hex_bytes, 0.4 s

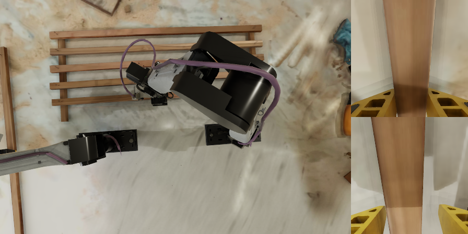R -49 645 123, -3 100 2, -7 -2 100, 52. L -683 655 -138, 7 100 2, 99 -7 12, 26. Camera 674, 3 100 4, 100 -3 0

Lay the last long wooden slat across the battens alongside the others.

8047FD8038038048007037F97E35E28347FF818FFF
